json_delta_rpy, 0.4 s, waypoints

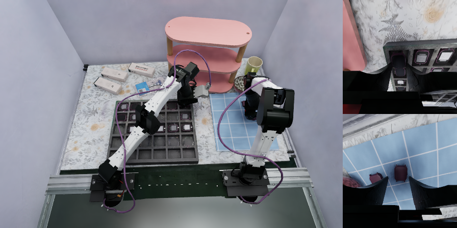R 331 -403 35, -11 -47 -87, -96 26 -2, 64. L 397 -47 58, 2 -28 -96, -100 5 -4, 41. Camera -197 9 938, 51 1 -86, -2 -100 -3

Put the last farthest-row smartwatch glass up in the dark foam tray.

{"right": {"position": {"x": -4.6, "y": 1.4, "z": -6.4}, "rotation": {"roll": 0.3, "pitch": 1.5, "yaw": 0.0}}, "left": {"position": {"x": -0.1, "y": -1.3, "z": -8.0}, "rotation": {"roll": -2.9, "pitch": -3.2, "yaw": 0.0}, "grip": 0.31}}
